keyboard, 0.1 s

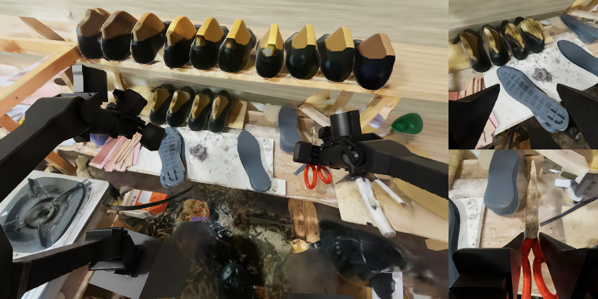R 294 517 350, 3 84 55, 98 8 -17, 19. L -213 407 381, 37 74 56, 84 0 -54, 86. Camera 591, -1 80 60, 100 1 0

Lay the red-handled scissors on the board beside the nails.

R> a14 r3 w1 x19 L> x1
